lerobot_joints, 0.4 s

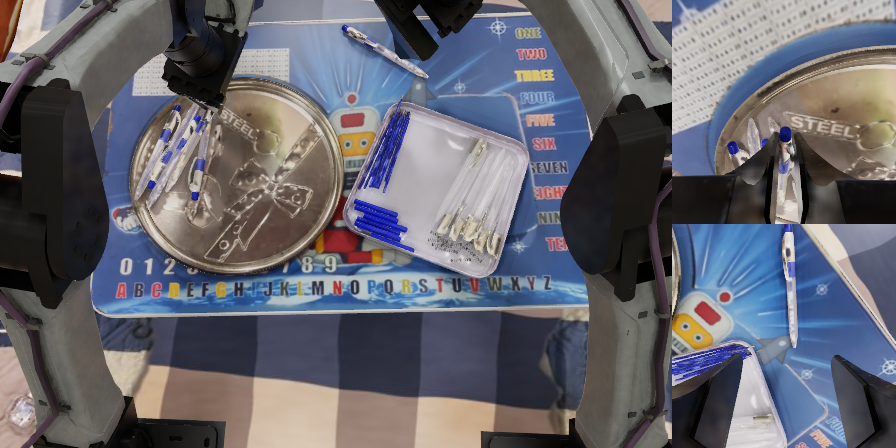R joints 16 133 122 -53 -21 -32, 501 -67 107, 30 45 -84, 80 -60 -3, 73. L joints -7 124 93 -44 3 14, 436 192 30, 25 -9 -96, -38 -93 -1, 12. Camera 53 8 733, 30 3 -95, 4 -100 -2
{"right_j1.pos": 15.7, "right_j2.pos": 132.9, "right_j3.pos": 122.0, "right_j4.pos": -52.7, "right_j5.pos": -20.6, "right_j6.pos": -32.1, "right_grip.pos": 83, "left_j1.pos": -7.4, "left_j2.pos": 124.2, "left_j3.pos": 93.3, "left_j4.pos": -44.0, "left_j5.pos": 3.2, "left_j6.pos": 14.3, "left_grip.pos": 13}

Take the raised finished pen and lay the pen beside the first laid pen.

{"right_j1.pos": 13.9, "right_j2.pos": 124.0, "right_j3.pos": 111.6, "right_j4.pos": -51.2, "right_j5.pos": -29.9, "right_j6.pos": -13.4, "right_grip.pos": 85, "left_j1.pos": -7.0, "left_j2.pos": 122.9, "left_j3.pos": 97.5, "left_j4.pos": -50.1, "left_j5.pos": 3.9, "left_j6.pos": 14.0, "left_grip.pos": 0}
